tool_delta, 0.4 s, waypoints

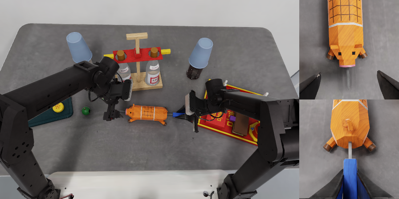R 140 719 303, -71 70 4, 5 0 100, 16. L -89 673 312, 36 93 -4, -8 -1 -100, 74. Camera 747, 3 89 46, 100 -3 0

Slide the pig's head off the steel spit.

R500500500500500500484 L540493521502502497502
